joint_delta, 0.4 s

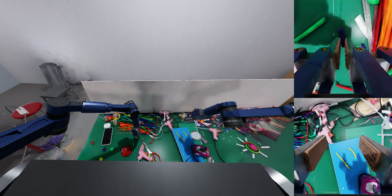R joints -26 20 -127 -137 -49 -84, 449 -329 218, 42 11 -90, -8 -98 -16, 52. L joints 21 92 -48 98 -61 41, 384 74 28, 0 0 -100, 97 -25 0, 7. Torso joints 149. Base. Camera 16 -1 822, 74 0 -67, 1 -100 1

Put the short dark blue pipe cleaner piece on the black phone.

R500500500500500500501 L478475458490484484493 B500500500
